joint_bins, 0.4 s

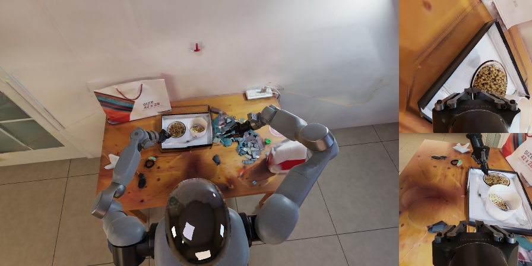R joints 30 46 -107 67 67 23 -52, 541 -190 133, 6 75 -66, 100 1 10, 18. L joints 35 -58 4 -75 -132 24 -51, 637 124 38, 45 -45 -78, 55 -55 63, 4. Camera -86 -8 1303, 49 -3 -87, -11 -99 -3

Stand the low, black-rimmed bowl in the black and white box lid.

128 128 128 128 128 128 128 45 128 128 128 128 128 128 128 50
